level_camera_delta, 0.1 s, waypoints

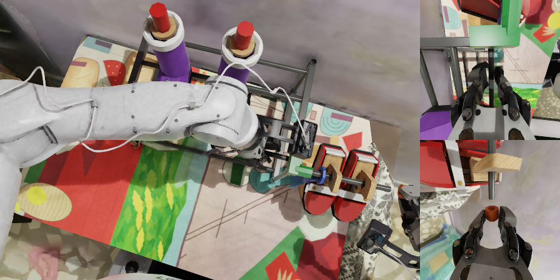R 402 706 49, -3 53 85, 6 -84 53, 29. L 126 749 140, 46 88 -12, -25 0 -97, 12. Camera 960, 0 98 22, 100 0 0

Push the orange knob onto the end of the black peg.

R497501501500500500471 L499499500499500500488
